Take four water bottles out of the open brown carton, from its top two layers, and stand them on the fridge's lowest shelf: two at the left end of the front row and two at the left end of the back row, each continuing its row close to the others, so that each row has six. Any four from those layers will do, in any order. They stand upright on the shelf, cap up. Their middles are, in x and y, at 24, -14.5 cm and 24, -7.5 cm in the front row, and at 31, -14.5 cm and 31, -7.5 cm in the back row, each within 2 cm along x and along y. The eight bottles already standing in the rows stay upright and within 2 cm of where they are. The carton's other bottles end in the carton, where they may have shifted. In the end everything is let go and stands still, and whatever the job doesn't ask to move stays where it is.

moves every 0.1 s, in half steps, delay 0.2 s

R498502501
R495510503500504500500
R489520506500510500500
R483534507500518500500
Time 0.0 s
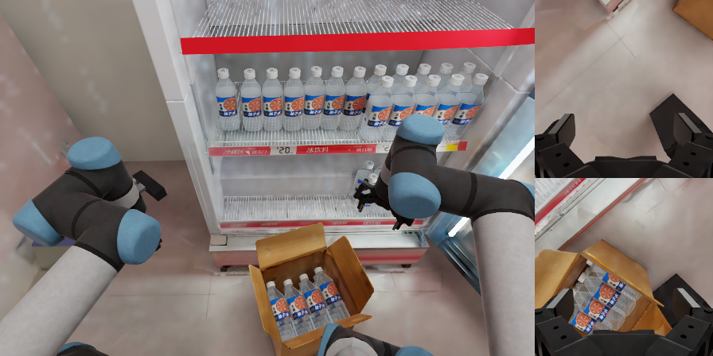C548 R569657356499600501579501438085 L419659345500600498577499436085

R475550509500526500500
R466564509500532500500
R459578508502540499500
R452590508502546499500
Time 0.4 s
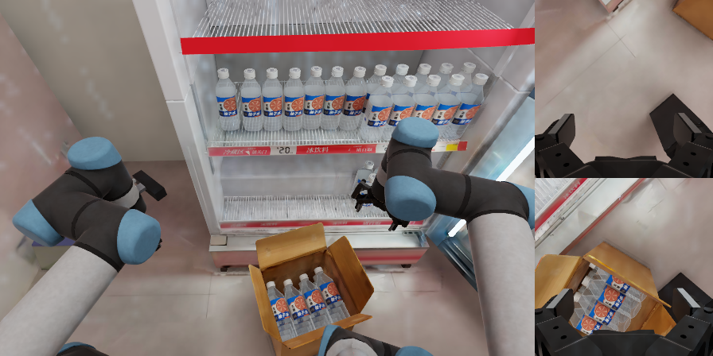C548 R568659357499600501575501433085 L419659345500600498577499436085

R446600504502550499500
R438608499503554501500
R433614493503558501500
R429618486503562501500
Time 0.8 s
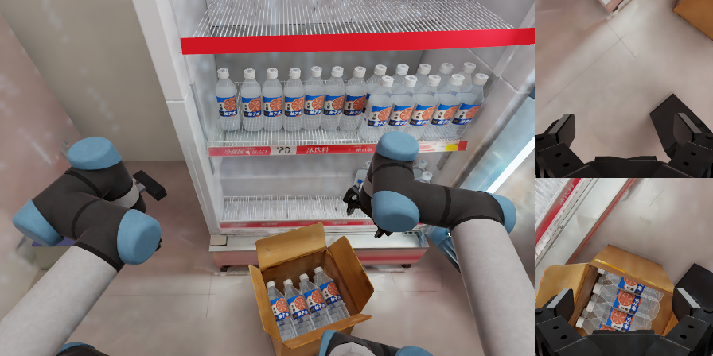C548 R562669359500600503561502421085 L419659345500600498577499436085

R425622479503564501500
R423622471504564503500
R424620464504564503500
R426618455504564503500
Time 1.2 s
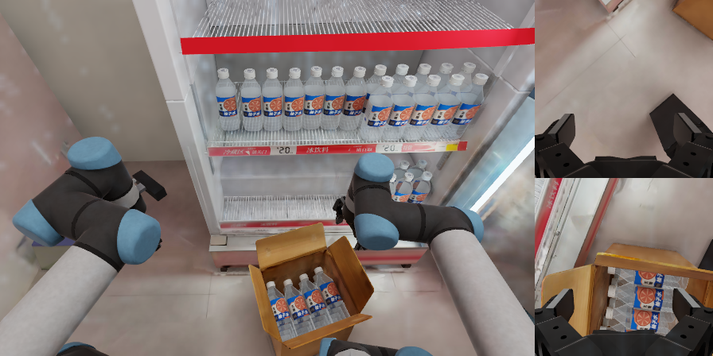C548 R554682358501600504539504408085 L419659345500600498577499436085

R430614449502562504500
R434608445502560504500
R439600442502558504500
R444590442502554504500
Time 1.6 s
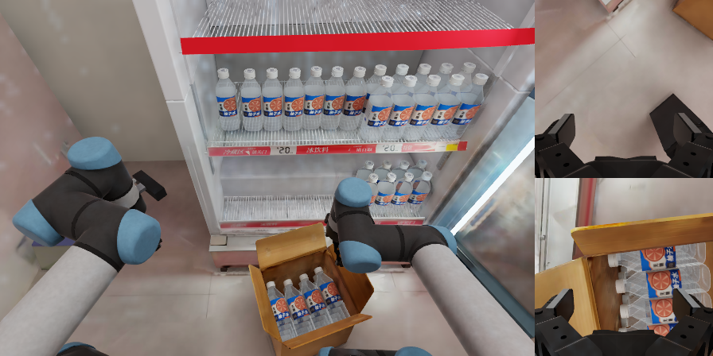C548 R545696354501600506514506401085 L419659345500600498577499436085

R451582442502548504500
R459572445502544504500
R466560450502536504500
R475548457501530502500
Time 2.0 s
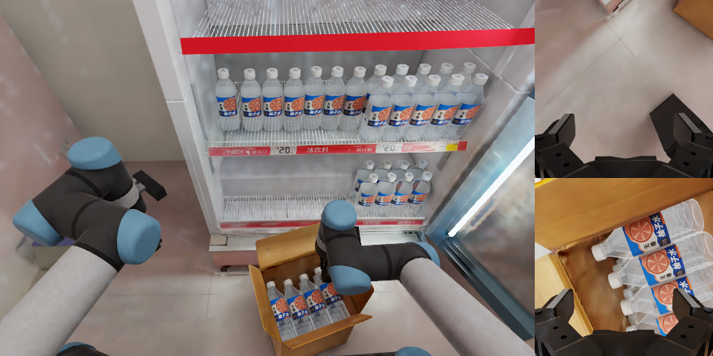C548 R538706348501600507491507401085 L419659345500600498577499436085

R482536466501520502500
R490524476498514501500
R494516485498508501500
R496512488
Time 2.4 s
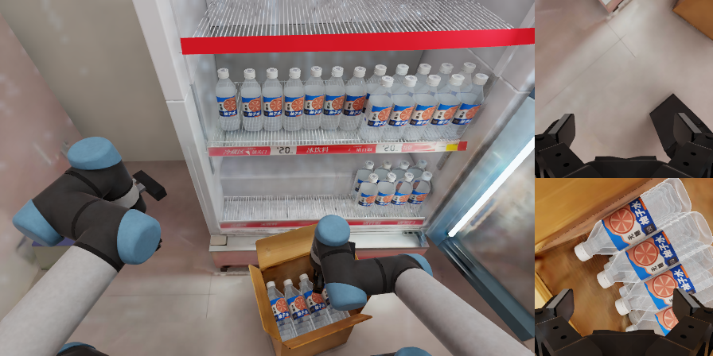C548 R535712343500600509478508403085 L419659345500600498577499436085

R498508492
R499506494
R499506494
R500504496
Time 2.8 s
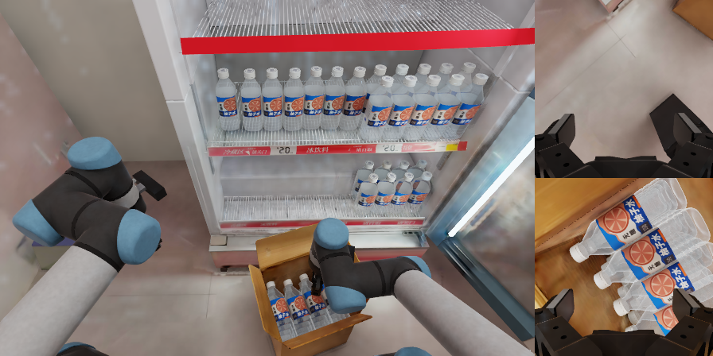C548 R534713342500600508475508404085 L419659345500600498577499436085

hold
hold
hold
hold
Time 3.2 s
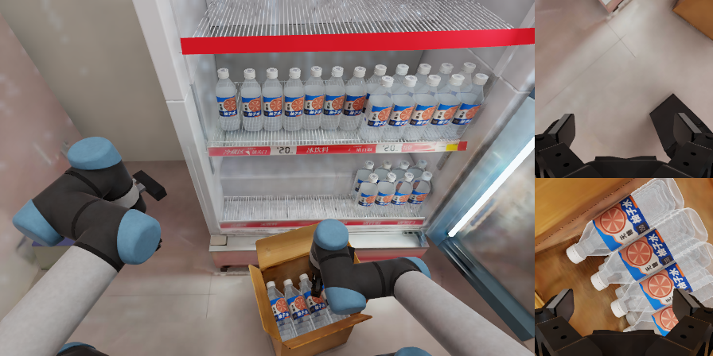C548 R534714341500600508475507404085 L419659345500600498577499436085

hold
R499500503
R496504505500506500500
R491508509501514502500
R483516516501526502500
R477524521502536504500
R469530528503546505500
R464538530501554506500
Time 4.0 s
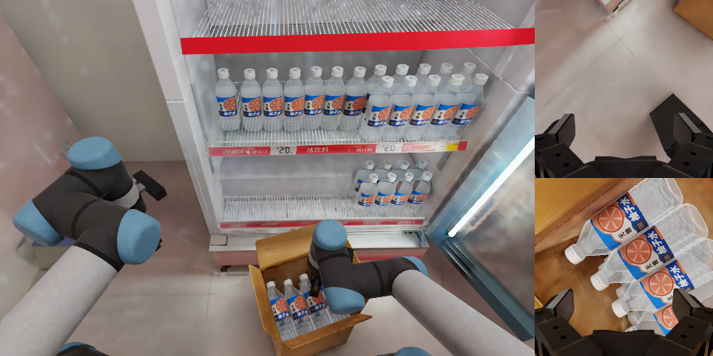C548 R533715342500600507470507405085 L419659345500600498577499436085

R458546532501562506500
R453552532501568506500
R448558530500572509500
R447562528500574509500
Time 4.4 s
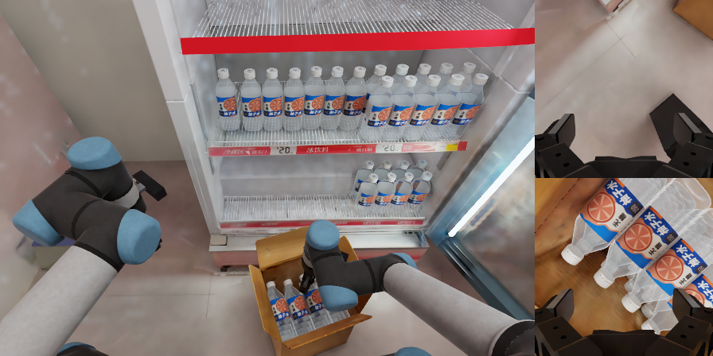C548 R529720345500600508450507413085 L419659345500600498577499436085

R445564525500574509500
R446566522500572509500
R449566518499570507500
R451564515499564507500
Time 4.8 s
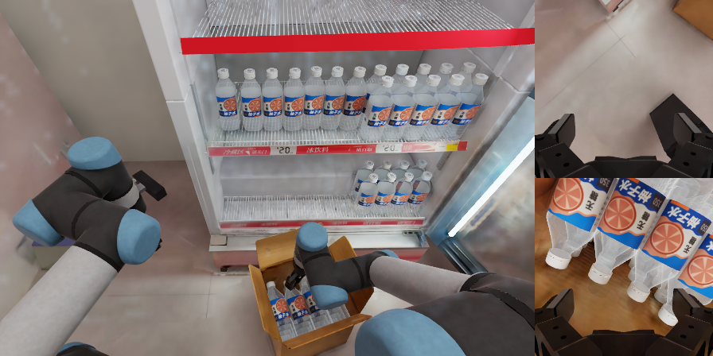C548 R523727348499600508426504432085 L419659345500600498577499436085

R456558510501558506500
R461552507500550504500
R469542505500542504500
R477530503500530504500
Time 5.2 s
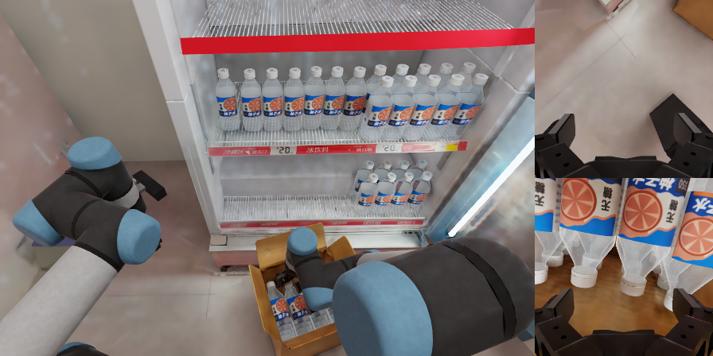C548 R517735349498600508411502455085 L419659345500600498577499436085

R484518504501520502500
R491510505501512502500
R494504506500506500500
R497502504
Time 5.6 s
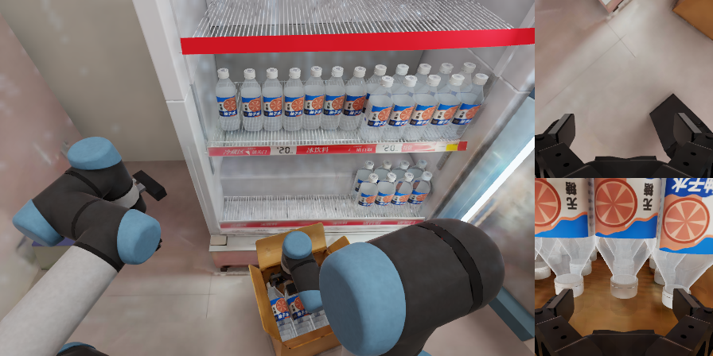C548 R514739349498600508405500468085 L419659345500600498577499436085

R497500504
hold
hold
hold
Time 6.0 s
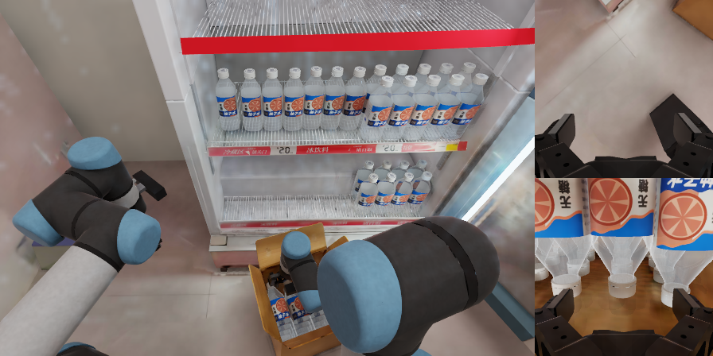C548 R514740350498600508405500470085 L419659345500600498577499436085

hold
hold
R502502499500500500460
R502504499500500500460
R502508499500500500460
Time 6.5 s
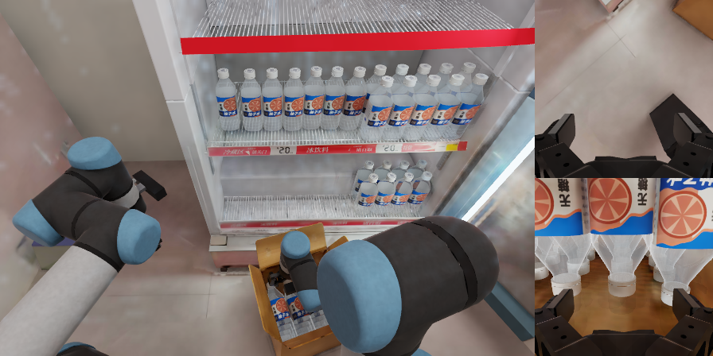C548 R514740350498600508405500470085 L419659345500600498577499436085

R502510499
R502514499500500500463
R502518499500500500478
R502524499500500500493
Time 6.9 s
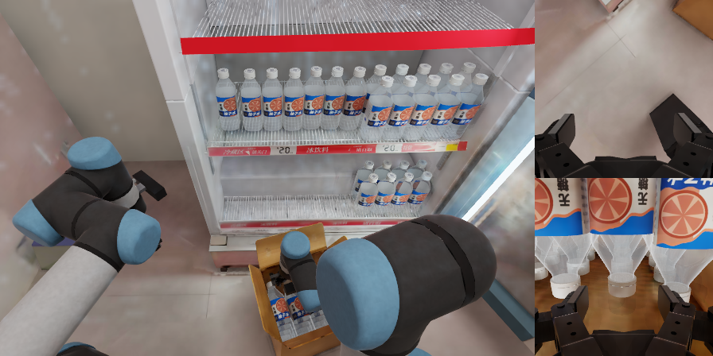C548 R514740350498600508405500470054 L419659345500600498577499436085

R503528501500500500494
R503536501
R503542501
R503536501
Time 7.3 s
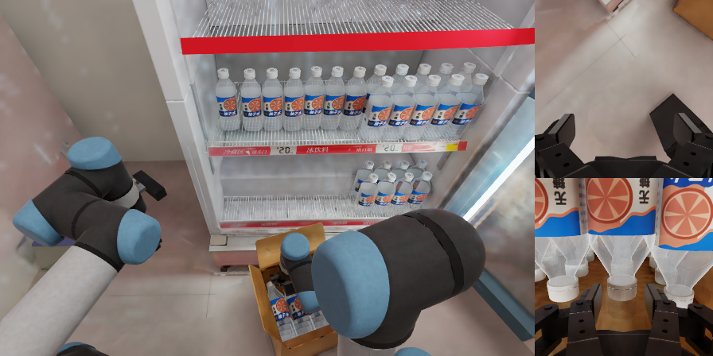C548 R514743350498600508405500470039 L419659345500600498577499436085

R503534501
R502534499
R502528499
R502524499
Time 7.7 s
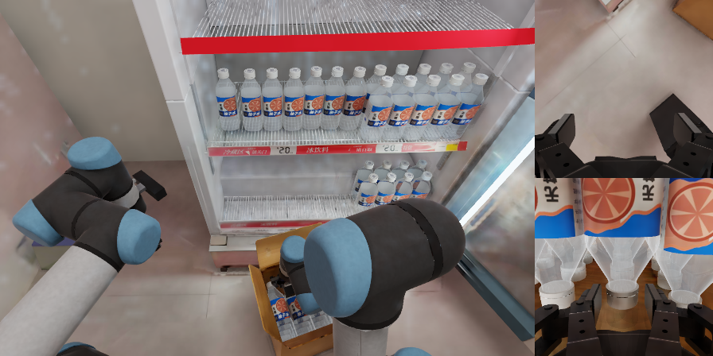C548 R514747350498600508405500470039 L419659345500600498577499436085

R502518499
R502512499
R502508499500500500461
R502504499501500502461
